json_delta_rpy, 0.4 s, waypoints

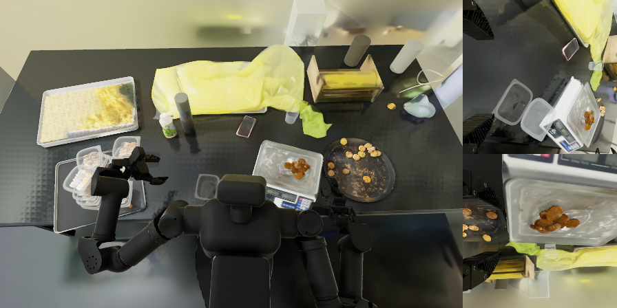R 251 -421 197, 86 3 -50, 50 -7 86, 65. L 286 354 229, 33 -67 -67, -86 -50 7, 105. Camera -190 31 1327, 46 1 -89, 3 -100 1

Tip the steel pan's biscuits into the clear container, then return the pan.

{"right": {"position": {"x": -50.9, "y": 57.7, "z": -48.5}, "rotation": {"roll": 10.3, "pitch": -3.1, "yaw": 18.0}, "grip": 0.43}, "left": {"position": {"x": -19.1, "y": 7.8, "z": -15.6}, "rotation": {"roll": 3.0, "pitch": 6.7, "yaw": -11.2}}}
